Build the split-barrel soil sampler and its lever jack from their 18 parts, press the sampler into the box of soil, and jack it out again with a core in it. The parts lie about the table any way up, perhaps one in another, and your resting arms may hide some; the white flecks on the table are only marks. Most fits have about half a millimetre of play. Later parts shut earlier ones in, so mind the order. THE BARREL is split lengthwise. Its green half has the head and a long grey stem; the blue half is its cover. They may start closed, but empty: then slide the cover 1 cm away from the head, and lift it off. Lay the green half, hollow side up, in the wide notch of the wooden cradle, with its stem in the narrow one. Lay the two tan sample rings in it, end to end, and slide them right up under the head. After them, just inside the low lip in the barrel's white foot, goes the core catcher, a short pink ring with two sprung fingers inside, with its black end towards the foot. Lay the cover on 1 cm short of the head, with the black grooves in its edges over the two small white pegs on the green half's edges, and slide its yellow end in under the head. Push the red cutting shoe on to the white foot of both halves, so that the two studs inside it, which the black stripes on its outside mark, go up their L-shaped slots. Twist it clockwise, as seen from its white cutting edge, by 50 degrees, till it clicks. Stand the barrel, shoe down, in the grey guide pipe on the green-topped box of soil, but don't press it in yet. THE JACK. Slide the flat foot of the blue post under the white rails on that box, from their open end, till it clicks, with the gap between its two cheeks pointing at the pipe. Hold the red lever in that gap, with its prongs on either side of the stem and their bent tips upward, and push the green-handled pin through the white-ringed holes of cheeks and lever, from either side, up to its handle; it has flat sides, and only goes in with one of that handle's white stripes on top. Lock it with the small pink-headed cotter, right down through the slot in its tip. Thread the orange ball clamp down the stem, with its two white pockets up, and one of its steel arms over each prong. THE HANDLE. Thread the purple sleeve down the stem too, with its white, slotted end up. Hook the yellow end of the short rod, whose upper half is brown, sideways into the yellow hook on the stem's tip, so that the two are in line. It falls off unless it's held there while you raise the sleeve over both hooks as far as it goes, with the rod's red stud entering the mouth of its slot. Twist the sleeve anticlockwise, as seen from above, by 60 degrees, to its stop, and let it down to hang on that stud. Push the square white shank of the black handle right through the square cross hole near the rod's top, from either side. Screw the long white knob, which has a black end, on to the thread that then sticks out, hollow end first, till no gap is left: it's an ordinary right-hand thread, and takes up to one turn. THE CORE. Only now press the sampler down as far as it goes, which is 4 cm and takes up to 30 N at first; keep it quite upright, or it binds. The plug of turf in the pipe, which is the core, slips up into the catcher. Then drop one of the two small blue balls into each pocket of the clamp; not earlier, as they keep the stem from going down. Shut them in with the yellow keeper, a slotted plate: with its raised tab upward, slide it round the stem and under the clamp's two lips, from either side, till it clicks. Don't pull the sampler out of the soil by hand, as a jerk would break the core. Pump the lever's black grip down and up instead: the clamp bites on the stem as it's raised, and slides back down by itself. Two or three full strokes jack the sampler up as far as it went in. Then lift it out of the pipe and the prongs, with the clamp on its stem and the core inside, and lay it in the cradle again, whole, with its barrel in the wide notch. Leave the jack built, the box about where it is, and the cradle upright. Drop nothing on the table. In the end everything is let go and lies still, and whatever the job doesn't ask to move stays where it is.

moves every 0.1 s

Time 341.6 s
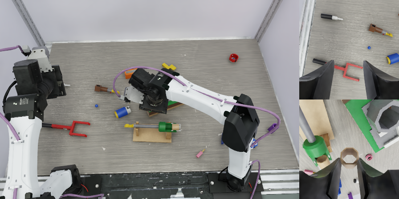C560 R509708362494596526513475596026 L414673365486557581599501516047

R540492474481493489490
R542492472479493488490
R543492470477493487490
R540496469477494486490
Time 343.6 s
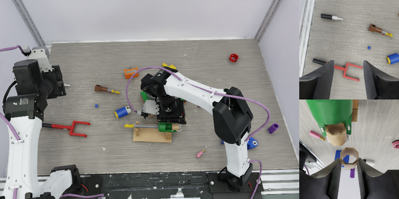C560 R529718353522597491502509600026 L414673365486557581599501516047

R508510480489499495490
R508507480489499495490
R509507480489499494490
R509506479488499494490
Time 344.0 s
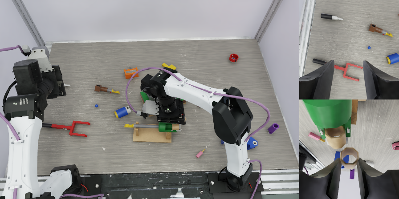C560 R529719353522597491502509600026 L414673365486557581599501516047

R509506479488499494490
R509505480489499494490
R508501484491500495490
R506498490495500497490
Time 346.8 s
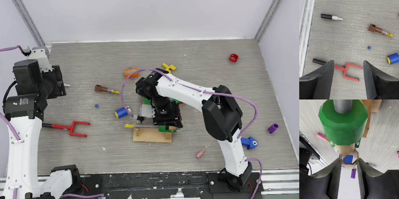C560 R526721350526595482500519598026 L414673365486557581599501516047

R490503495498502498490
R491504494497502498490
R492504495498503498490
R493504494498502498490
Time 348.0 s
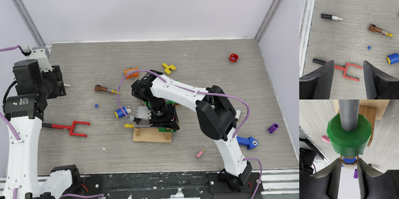C560 R523722348528594479502522598026 L414673365486557581599501516047

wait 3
R500501500
R500503500
R500504500500499499490
R500505500499499498490
R500506500
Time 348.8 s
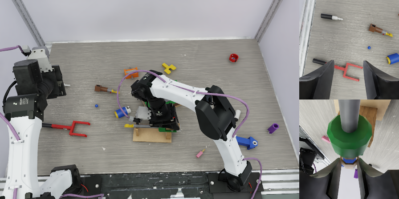C560 R523723348529593478503522597026 L414673365486557581599501516047

R500505500
R500502500
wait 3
R500501502
R501502503500500500490
R501502503
R501502503
R501502503
R501502503
R501502503
R501502502
R500501502
R500501502
R500501502
R500501502
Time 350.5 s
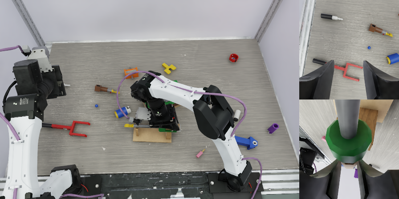C560 R523724348530593477503523597026 L414673365486557581599501516047

R500501501
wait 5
R500502502
R500502502
R500502502
R499502502
R499502502
R499502502
R499502502
R499501502
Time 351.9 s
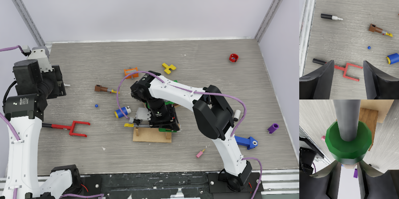C560 R523724348530592477502524597026 L414673365486557581599501516047

R499501502
R499501502
R499501502
R499501502
R499501502
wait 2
R499500501501501500514
R500500501501501500507
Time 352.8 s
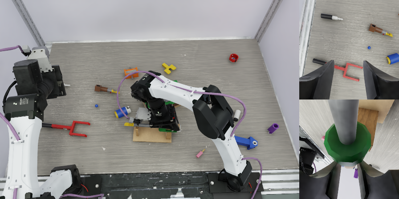C560 R523724348530593477503524597031 L414673365486557581599501516047

R500500501501501500505
R500498498
R500498498
R500498498
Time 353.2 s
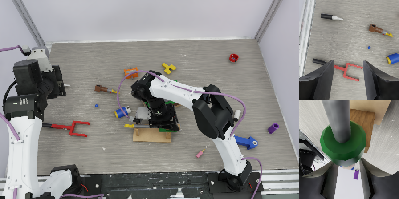C560 R523725349529593476503524597035 L414673365486557581599501516047

R500498498
R500498498
R500498498
R500498498
R501498499
R501498499
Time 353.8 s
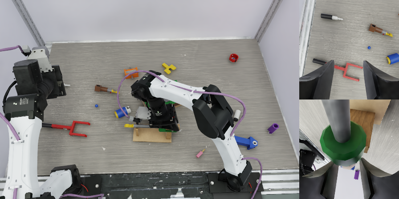C560 R523725349529593477504523597035 L414673365486557581599501516047

R501498499
R501498499
R501498499
R501498499
R501498499
R501498500
R501498500
R501498500
R499492503
R497487506502499501500
R499483506501499501500
R501482504
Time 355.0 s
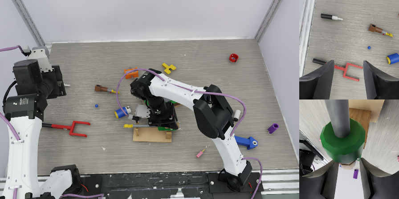C560 R522723350528594479503521598035 L414673365486557581599501516047

R504485501498500499500
R505486498497500498500
R505488497497500498500
R505491496496500498500
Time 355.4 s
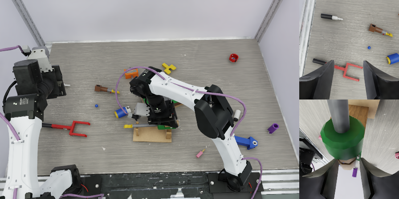C560 R521721351528594480503520598035 L414673365486557581599501516047

R505492496496500498500
R505493496496500498500
R505493496496500498500
R505495496496500498500
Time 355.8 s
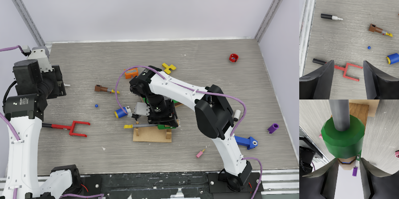C560 R521719351528594480503520598035 L414673365486557581599501516047

R505497496496500498500
R505498496496500498500
R505498495497500498500
R505499495497500498500
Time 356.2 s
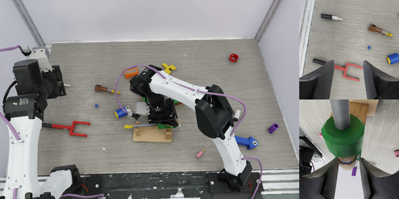C560 R521719351528594480502520598035 L414673365486557581599501516047

R505499495497501498500
R505499495497501498500
R505499495497501498500
R505499495497500497500
R505499495498500497500
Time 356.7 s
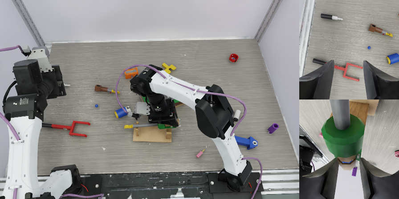C560 R522719351528594479502521598035 L414673365486557581599501516047

R505499495498500497500
R505499495498500497466
R505499495498500497466
R505499495498500497467
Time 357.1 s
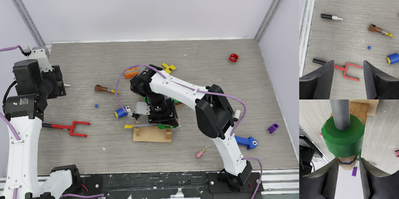C560 R522719351528594479502521598034 L414673365486557581599501516047

R504499495498500497490
R504498496498500498490
R504498496
R504498496
R504498496
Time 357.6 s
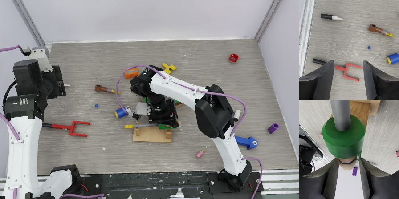C560 R522719351528593478502522598034 L414673365486557581599501516047

R503497497
R503497497
R502497497
R502497497
R502497498
R502497498
R503497498
R503497498
R502497498
R502497497
R500497496
R497498494
R497499493
R498500494
R498502494
R498503494
R498505494
R498506493
R498507493
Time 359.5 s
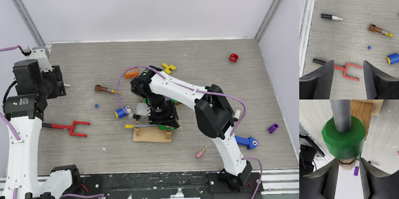C560 R523720350529593477504523597034 L414673365486557581599501516047

R497508495
R496508496
R495509497
R494508498
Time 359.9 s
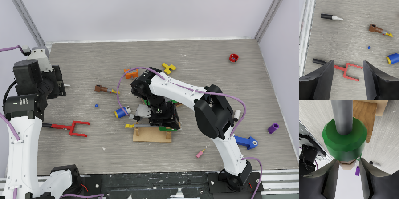C560 R523721349530592476505524597034 L414673365486557581599501516047

R493507499
R492507500
R492507500
R492507500
R492507500
R492507500
R492507500
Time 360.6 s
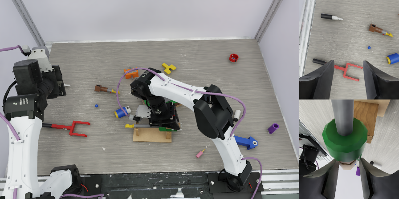C560 R523721348531592476505524597034 L414673365486557581599501516047

R493507501502498501490
R494507502501498502490
R494506503501498502490
R494505504502499503490
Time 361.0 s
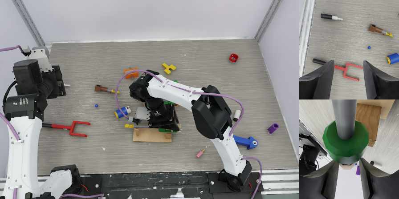C560 R523722347532591476505524597034 L414673365486557581599501516047

R494503505502499503490
R494503505502499504490
R495503505502499504490
R495503505502499503490
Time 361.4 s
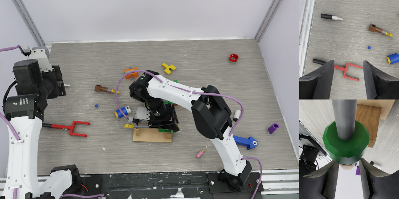C560 R523722347532591476504524597034 L414673365486557581599501516047

R495502505502499503490
R496501504502500503490
R497501503
R498500502
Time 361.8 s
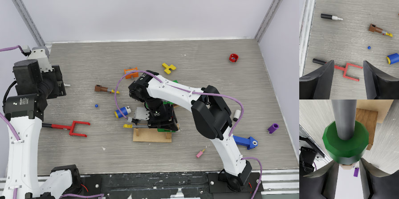C560 R521723348531592477502523597034 L414673365486557581599501516047

R499499502
hold
R500498501
R500498501
R500498501
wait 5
R499494503
R498490506502501502490
R498488506
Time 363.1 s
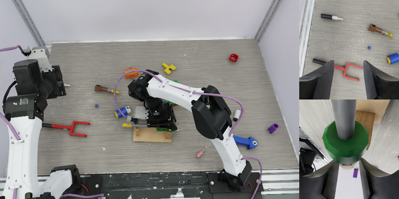C560 R520722349529593478502522598034 L414673365486557581599501516047

R502488504
R506489501499501498490
R509488500498501497490
R508488501
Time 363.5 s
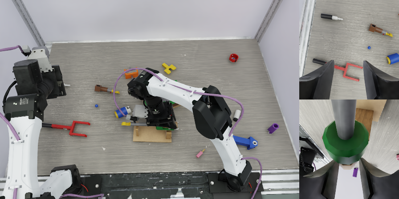C560 R520720349529593479502522598034 L414673365486557581599501516047

R508490501
R508492500
R507493500
R507493500
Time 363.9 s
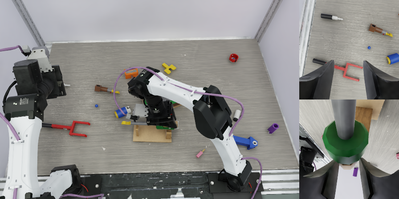C560 R520720350528594479502522598034 L414673365486557581599501516047

R507493500
R508494499
R508495497498500497490
R507495496498499497490
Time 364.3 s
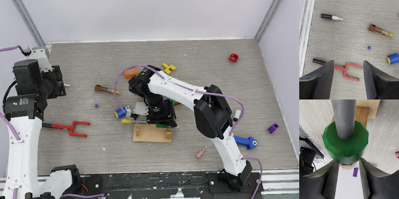C560 R520719351527594479503521598034 L414673365486557581599501516047

R507495495498499497490
R507495495498499497490
R507495495498499497490
R507495495498499497490
R506495495498499497490
R506495495497499497490
R506495495497499497514
R506495494497499497500
R506495494497500497500
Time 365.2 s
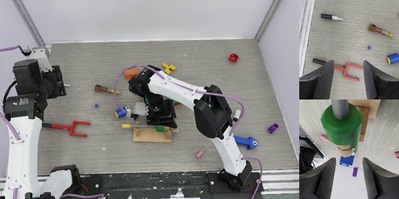C560 R520719351528594479502522598046 L414673365486557581599501516047

R506496495498500497490
R505496495498500497488
R505496495498500497491
R505496495498500498500
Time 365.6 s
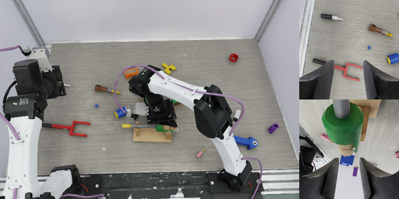C560 R520719351528594479502522598035 L414673365486557581599501516047

R505496495498500498500
R505496495498500498500
R505497495498500497500
R505498495498500497500
R505498496498500497500
R505498496498500497500
R505498496498500497500
R505498496498500497500
R506498496498501497500
R506498496498501497500
R505498496498500497500
R505498496498500497500
R505498496498500497500
R506498496498501497500
R505498496498500497500
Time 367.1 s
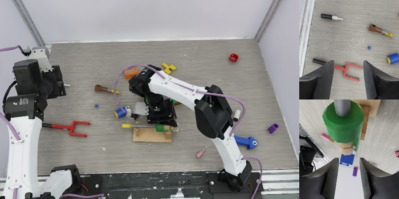C560 R520719351527594479502521598035 L414673365486557581599501516047

R508497499503500496515 L506500504499504501517
R511497502509500495515 L512500509498508502517
R515496506516501496511 L519507513494513504513
R513494510522502499500 L524512516492517506500
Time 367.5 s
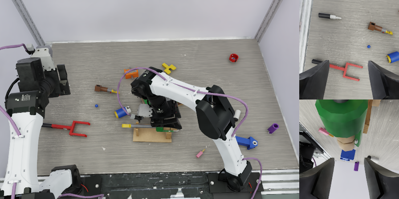C560 R526718350535592482504517598049 L416676367489560579599503512064

R506495515529504504500 L528516516490521507500
R497499522534505508500 L530520514489522507500
R489506528537506512500 L531521513488523507500
R482512535540506516500 L532522510488524507500
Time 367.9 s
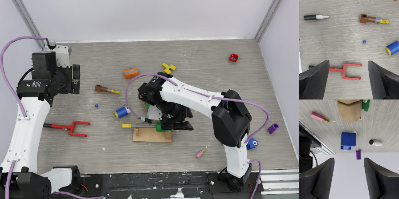C560 R535712347541591495507502600049 L423682372499568574600508495064

R479513537541507519500 L533523508488524507500
R477512537542507521500 L534523506488524508500
R475509537542508522500 L535523504488525507500
R475507537542508523500 L535524503488525507500
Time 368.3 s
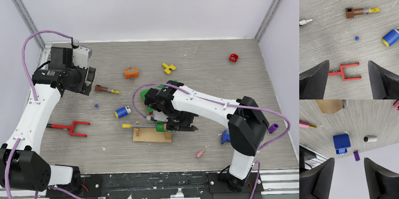C560 R541713349537591519512475596049 L433692377510578562594512470064

R475506536541509524500 L534525501488525507500
R476505536541510524500 L534526498488525507500
R476504535541510525500 L535526496488526506500
R476503535541511526500 L535526495488526506500
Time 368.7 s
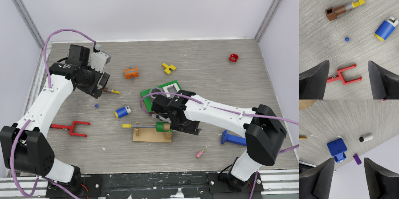C560 R545713350533586538521454586049 L443701378517585549584513448064

R477503534540511527500 L535527493488526505500
R477502534540512528500 L536528492488526505500
R478502534540513528500 L535531489488526505500
R479503533540514528500 L535532487487526505500
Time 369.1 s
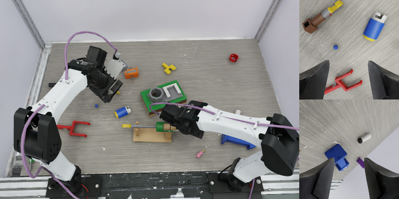C560 R551715350530579554533439572049 L453711378521591535570511429064

R475500532533511526500 L525521488490519503500
R476501532532511526500 L521523485490518503500
R477502532531512526500 L519525483490518503500
R480503530530511524500 L519525482490517503500
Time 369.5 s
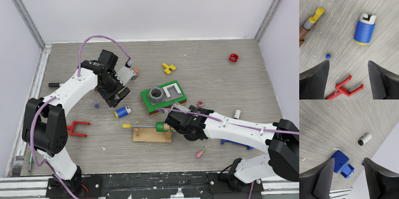C560 R554718351529572563543432559049 L459718376522594525557508418064

R485509530530515524500 L519531483490516503500
R488514531531517525500 L516533484491513503500
R488516533533520527500 L510528487493509501500
R486515535534521529500 L507525489495507500500
